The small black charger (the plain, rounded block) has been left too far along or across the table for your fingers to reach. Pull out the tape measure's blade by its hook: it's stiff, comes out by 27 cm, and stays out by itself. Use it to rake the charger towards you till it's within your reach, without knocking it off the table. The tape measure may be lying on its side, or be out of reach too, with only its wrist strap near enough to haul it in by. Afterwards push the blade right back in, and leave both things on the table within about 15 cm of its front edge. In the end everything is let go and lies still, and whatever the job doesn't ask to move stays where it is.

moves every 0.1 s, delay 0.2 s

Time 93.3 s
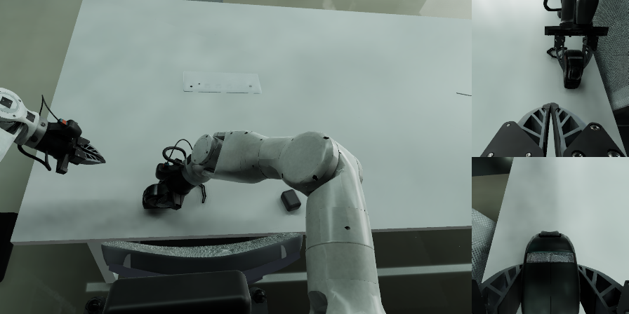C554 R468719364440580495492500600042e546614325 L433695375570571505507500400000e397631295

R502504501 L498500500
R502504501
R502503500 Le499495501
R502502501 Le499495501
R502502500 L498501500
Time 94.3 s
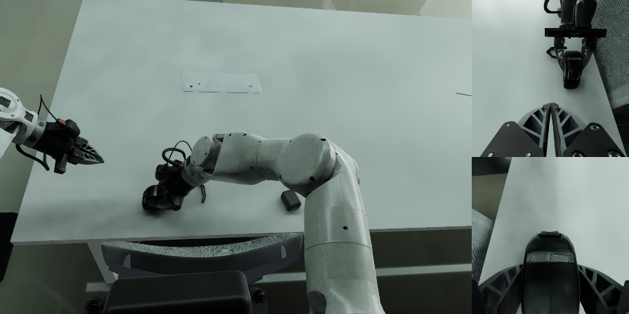C554 R468721364440580495492500600042e546615325 L432695375570571505507500400000e397630295

hold
R501500501501500500531
R501500501501500500531
R501500500500500500528
R501501499500500500509
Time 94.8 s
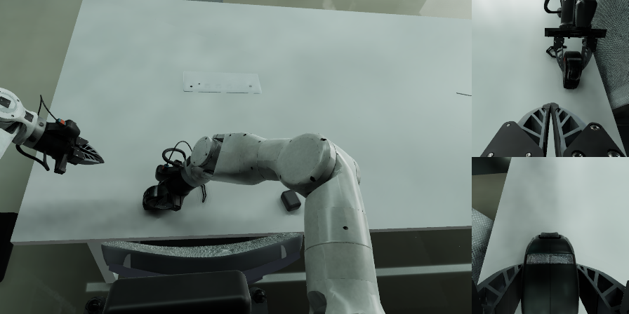C554 R468720364440580496492499600064e546615325 L432695375570571505507500400000e397630295

hold
hold
hold
hold
hold
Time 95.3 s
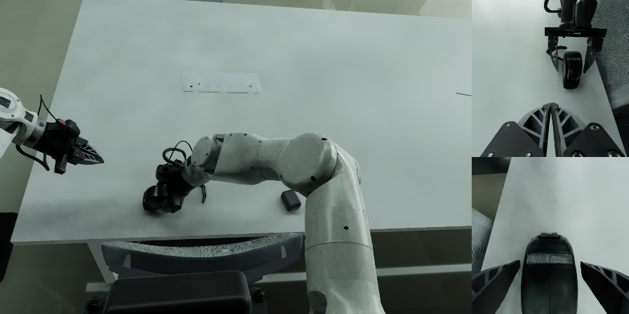C554 R468721364440580496492499600072e547614325 L432695375570571505508500400000e397630295

hold
R502498500
R503496500
R510485502
R516476503
R521466505
R523461505
R520454506
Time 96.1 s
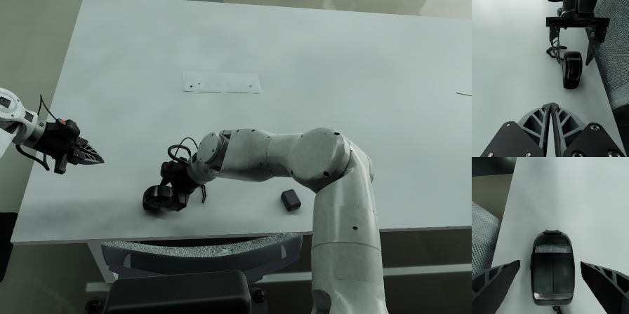C554 R473713363440580495492500600072e552607324 L432695375570571505508500400000e397630295

R517449506
R510457505
R506468505
R502484502
R500493502
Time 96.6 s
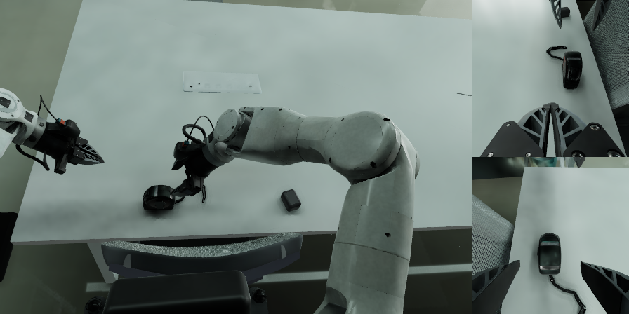C554 R480694364441580496492500600072e560595321 L432695375570571505508500400000e397630295

hold
hold
hold
hold
hold
